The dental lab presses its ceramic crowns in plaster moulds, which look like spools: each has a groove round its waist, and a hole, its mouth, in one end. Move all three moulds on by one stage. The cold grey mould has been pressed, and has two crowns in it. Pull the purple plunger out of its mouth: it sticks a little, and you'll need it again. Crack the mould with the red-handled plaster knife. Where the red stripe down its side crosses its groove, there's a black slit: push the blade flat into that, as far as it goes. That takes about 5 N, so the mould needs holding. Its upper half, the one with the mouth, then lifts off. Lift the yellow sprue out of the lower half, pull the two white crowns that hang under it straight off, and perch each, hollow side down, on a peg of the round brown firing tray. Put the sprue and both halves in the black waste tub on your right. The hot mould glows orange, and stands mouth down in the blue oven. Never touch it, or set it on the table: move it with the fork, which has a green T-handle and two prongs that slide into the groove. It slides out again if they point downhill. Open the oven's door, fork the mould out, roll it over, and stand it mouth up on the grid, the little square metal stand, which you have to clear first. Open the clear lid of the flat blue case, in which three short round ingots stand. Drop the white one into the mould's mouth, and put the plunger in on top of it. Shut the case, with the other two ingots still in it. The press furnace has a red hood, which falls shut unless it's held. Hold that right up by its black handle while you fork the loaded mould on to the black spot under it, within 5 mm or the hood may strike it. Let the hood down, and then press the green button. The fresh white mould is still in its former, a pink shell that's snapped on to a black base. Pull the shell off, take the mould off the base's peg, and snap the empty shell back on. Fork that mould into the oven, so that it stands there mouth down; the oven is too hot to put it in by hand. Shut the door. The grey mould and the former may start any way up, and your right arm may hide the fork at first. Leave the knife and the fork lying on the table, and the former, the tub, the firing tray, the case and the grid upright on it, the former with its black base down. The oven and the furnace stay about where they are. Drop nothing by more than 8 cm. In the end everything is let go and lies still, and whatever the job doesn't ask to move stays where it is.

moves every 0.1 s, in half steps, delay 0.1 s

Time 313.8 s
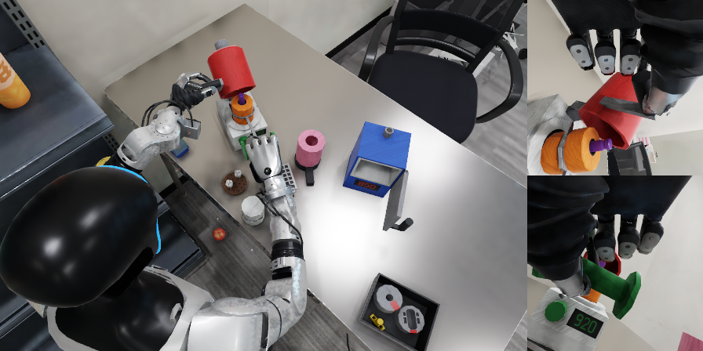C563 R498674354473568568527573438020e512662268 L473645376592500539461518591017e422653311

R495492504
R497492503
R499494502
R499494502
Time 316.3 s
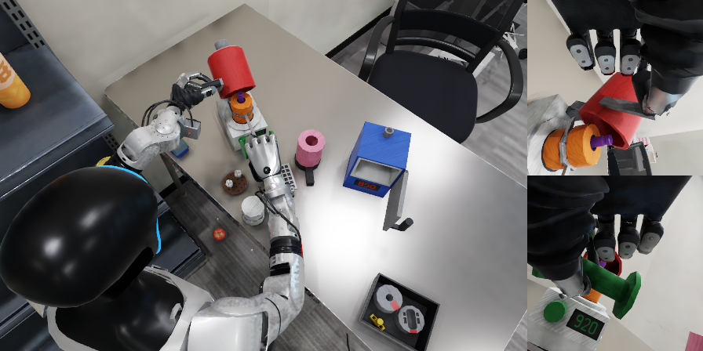C563 R497675355473566570527575439020e512662269 L473645376592500539461518591017e422653311

R502504499
R502504499
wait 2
R506502494
R511504488
R514502477
R515502468
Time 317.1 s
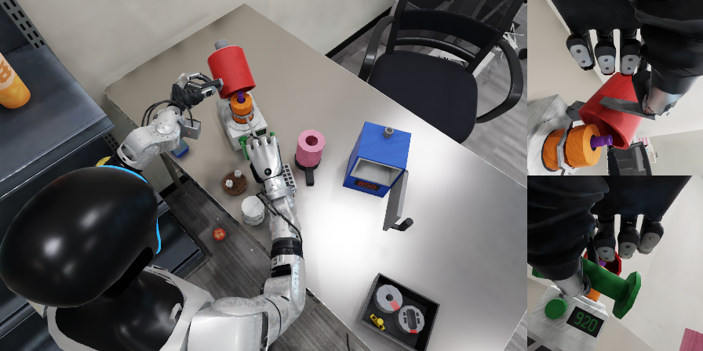C563 R499675353473566570528575440020e512662268 L473645376592500539461518591017e422653311

R515502466
R514500471
R511500476
R508500485
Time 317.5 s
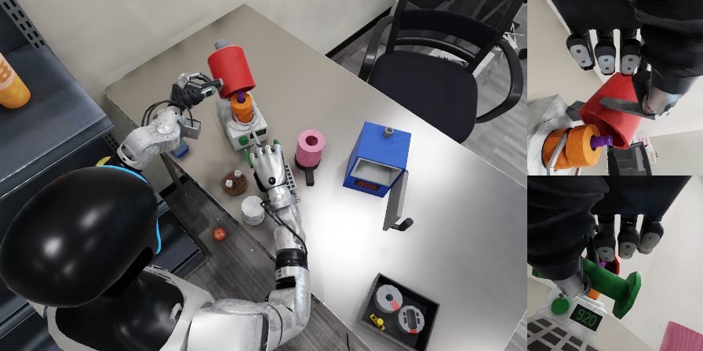C563 R501675348473567570528575439020e514663263 L473645376592500539461518591017e422653311

R509502487
R510502486
R512500484
R512498484
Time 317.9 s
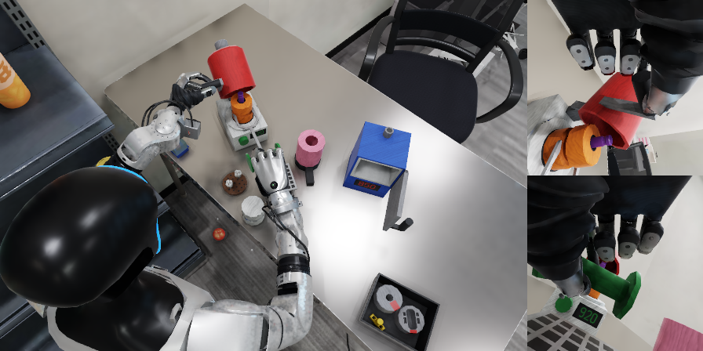C563 R502676346473567569528574439020e515663261 L473645376592500539461518591017e422653311

R508496485
R506494492
R505494496
R504494499
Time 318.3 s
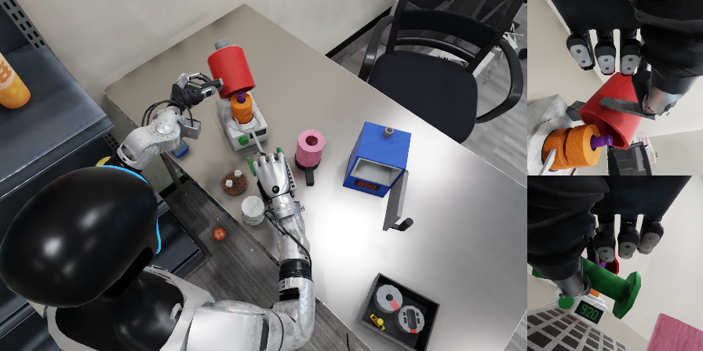C563 R502676344473567569528574439020e515663259 L473645376592500539461517591017e422653311

R504494499
R504496499
R506498498
R504498499
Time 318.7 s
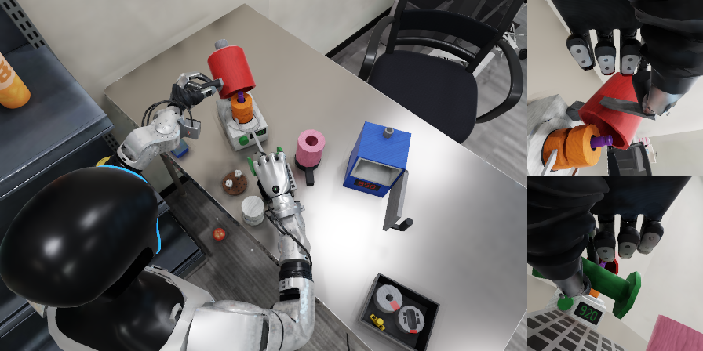C563 R503676344473567569528574439020e515663259 L473645376592500539461517591017e422653311

hold
hold
hold
hold
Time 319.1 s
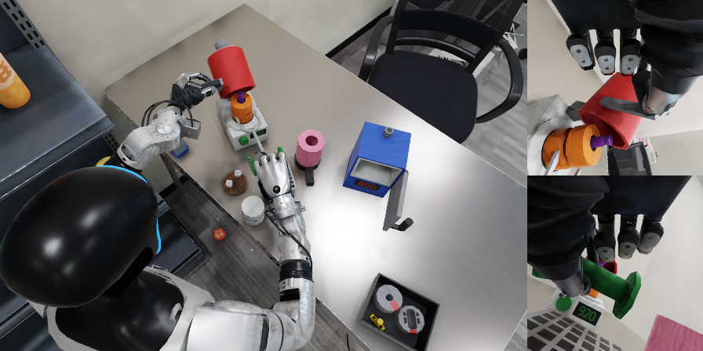C563 R503675344473567569527574439020e516663257 L473645376592500539461517591017e422653311

R509498481
R516496464
R511490440498504501490
R497484430501506502490
R492480433502506501490
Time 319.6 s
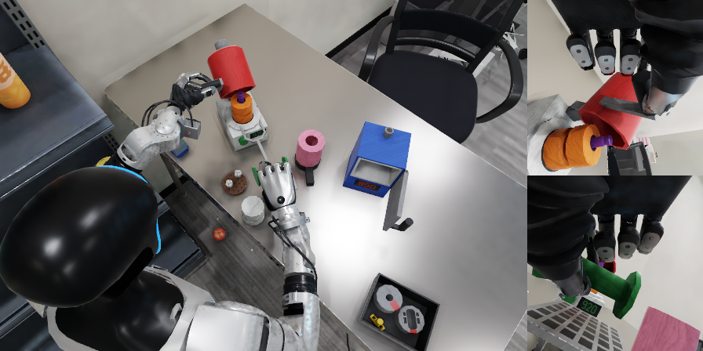C563 R505676334474569567525572436020e516663249 L473645376592500539461517591017e422653311

R487476437506510498490
R483480432506512498490
R478482423504514499490
R480482450504508499490
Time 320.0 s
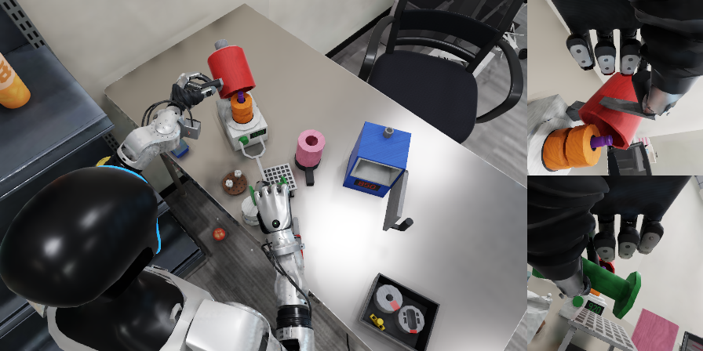C563 R503674321479569570520573434020e513662236 L473645376592500539461517591017e422653311

R480484450504508499490 L504506493
R481490439503508497490 L507512483
R479494419502512499490 L509518476
R481488445504506499490e487470452 L509514483
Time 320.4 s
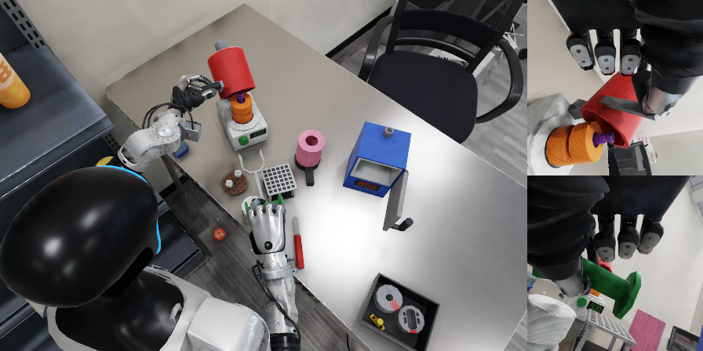C563 R501673310483569570517572433020e509658225 L473647374592499539461518591017e422654310

R488490447506504498490e495464458 L509516483
R495498437 L509520481
R499504416501504502490 L511524476
R497500442 L509518483
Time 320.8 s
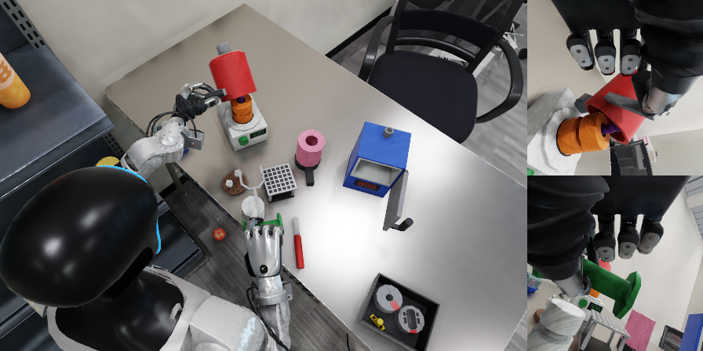C563 R500673299485568572515573433020e507651216 L475649371592499539461517591017e422657308

R503500443 L507520483
R509504434 L509522483
R514512416 L510528478
R511512440 L508520485
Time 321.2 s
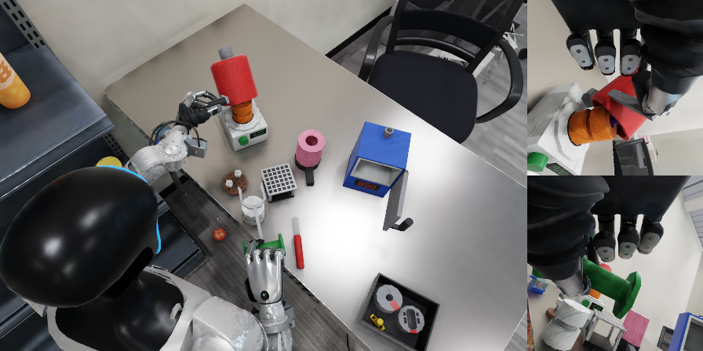C563 R502672288485567573516574435020e506643210 L476652368592499539461517591017e422659306

R512522442e502470487 L507524483
R512534436e501476491 L509528483
R513542425 L509532481
R508560437494504502490 L509536481
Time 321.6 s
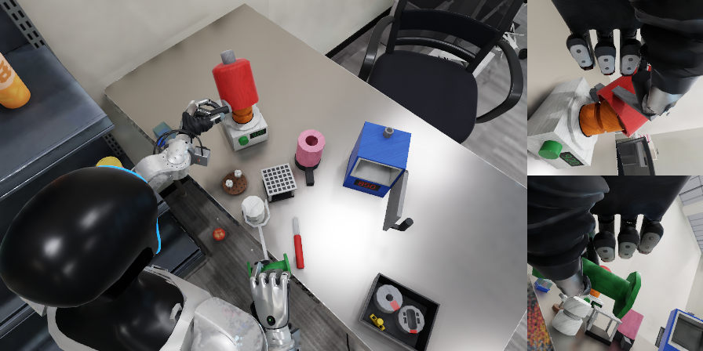C563 R504675279486566574517575436020e506640208 L477656365592499539461517591017e422662304

R506576450 L509542481
R501568464494502502490 L507534483
R495564478492500502490 L506538486
R491560490492500502490 L507542488
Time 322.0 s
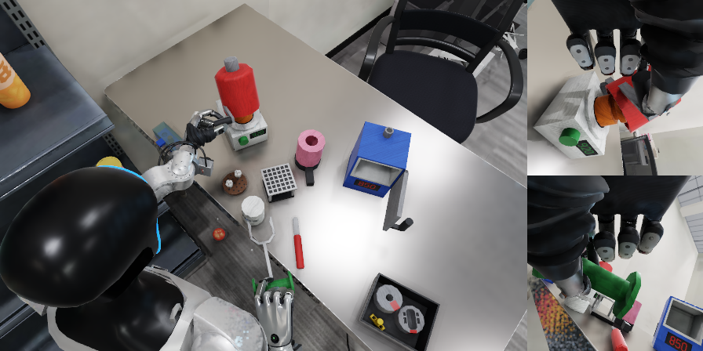C563 R506685275487565575517576437020e504644210 L478661362592499539462517591017e422664301

R489548493493500504490 L505536490
R485536500492500502490 L504534493
R483524507492498502490 L502532493
R482522510492498502490 L503530495
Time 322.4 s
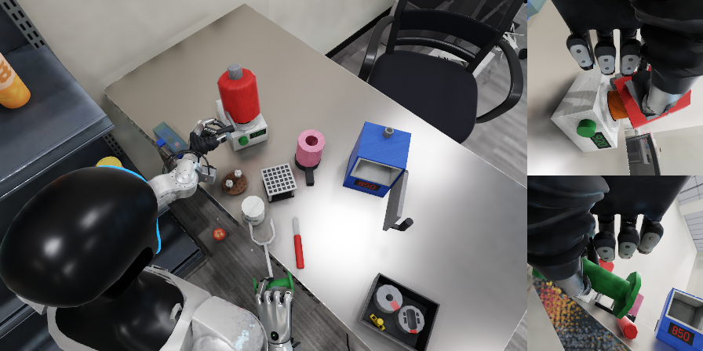C563 R506690278487565575515576437020e504648212 L479668360592500539462518591017e422666299

R485518498492498502490 L501526498
R487514491494500502490 L501524498
R488512489494500502490 L501522498
R490512486494500502490e506496498 L500514500
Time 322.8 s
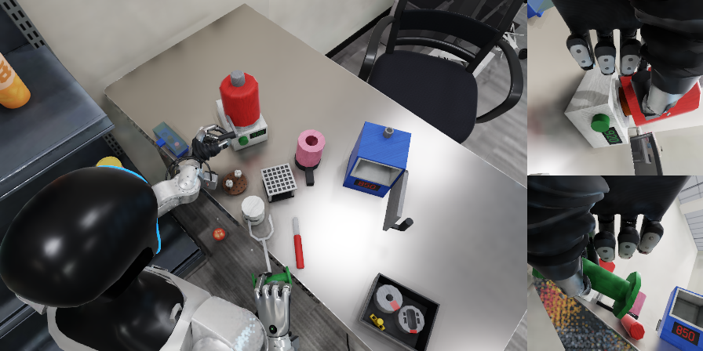C563 R505690279487565575515576437020e504650213 L480672359592500539462518591017e422667297

R490512486494498502490e506496500 L500512500
R492512488494500502490 L500514500
R493508492 L500518500
R494504494 L500514500
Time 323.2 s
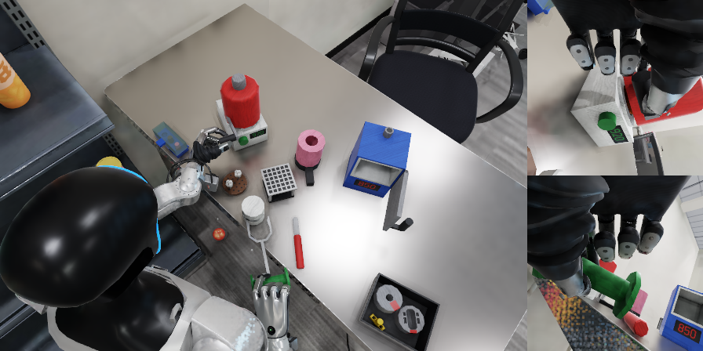C563 R504691278486566574515575435020e504650213 L480674359592500539462518591017e422667296

R496504495 L500508500
R499502496
hold
hold
